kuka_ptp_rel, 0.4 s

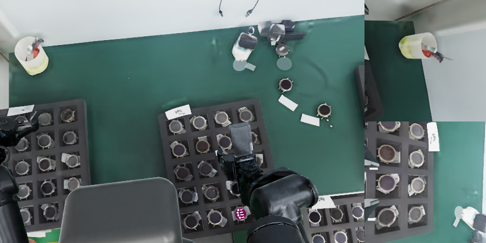R joints 33 -19 -5 -142 -41 70 -25, 284 -239 106, 56 5 -83, 8 -100 -1, 45. L joints 10 7 17 -116 -14 47 -41, 455 330 135, 78 -22 -59, -26 -97 1, 107. Camera 68 -80 1245, 27 -3 -96, -10 -99 0

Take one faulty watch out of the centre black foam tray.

R: PTP_REL {A1 2.02, A2 0.91, A3 -0.94, A4 -0.72, A5 -1.37, A6 3.16, A7 -1.43}
R: GRIP(43.9)
